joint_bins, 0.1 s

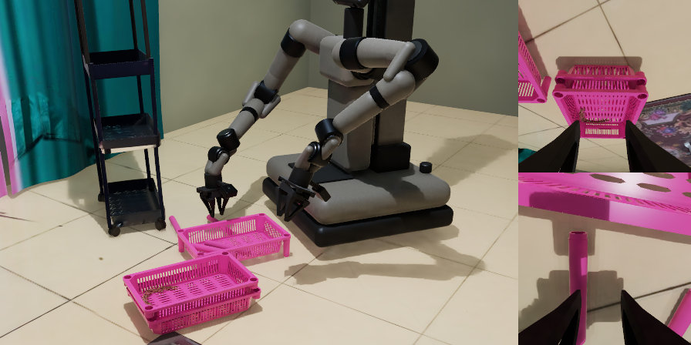R joints -23 29 -53 -92 -40 26 -68, 419 -69 73, -3 13 -99, 97 26 0, 32. L joints -18 101 -49 -135 -82 -13 -31, 343 312 214, 44 6 -89, -13 99 0, 37. Camera 938 1688 881, -33 -88 -34, -93 36 0

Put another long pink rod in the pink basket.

130 130 129 127 130 127 131 96 128 128 128 128 128 128 128 107
